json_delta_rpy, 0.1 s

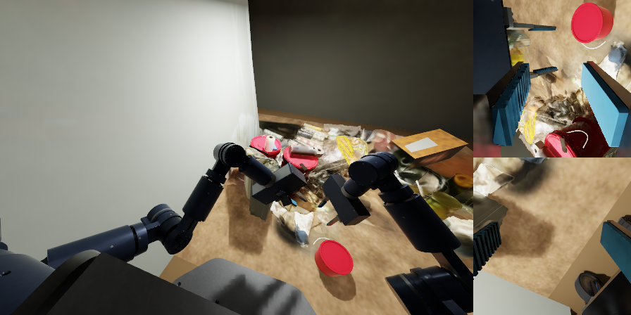R 556 -229 108, 0 11 -99, -92 -38 -5, 70. L 501 -95 225, 19 -73 -66, -17 63 -75, 34. Base. Head 18 42. Camera 146 26 696, 71 23 -66, 31 -95 1

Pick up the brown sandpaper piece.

{"base": {"forward": 4.6, "left": -2.0, "turn_left": 0.2}}
